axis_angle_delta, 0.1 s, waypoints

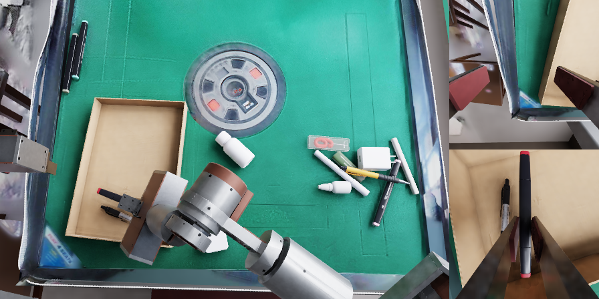R 403 223 37, 18 47 -87, 93 -36 0, 14. L 467 424 111, 0 1 -100, 0 -100 -1, 84. Camera 350 26 763, 24 3 -97, 2 -100 -2

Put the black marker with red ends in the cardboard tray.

right position: 0.0 -0.1 -0.9; rotation: 0.77 0.19 0.60 0.2; gripper: 0.0
left position: 0.0 0.0 0.0; rotation: -0.20 -0.97 -0.14 0.1
